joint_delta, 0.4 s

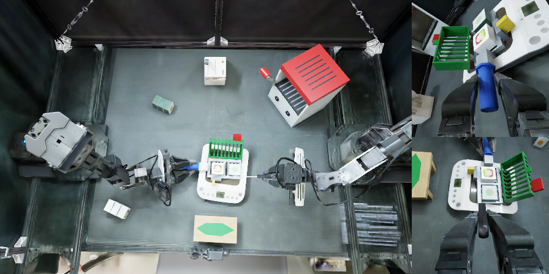R joints 36 -18 54 -72 35 92, -100 -136 145, 11 77 -63, 99 -5 12, 9. L joints -30 24 58 -47 -69 55, -51 76 50, 23 -93 -28, -69 4 -72, 20. Camera -250 27 990, 30 1 -95, 2 -100 0

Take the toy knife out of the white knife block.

R503507499498500507491 L500500500500500500480
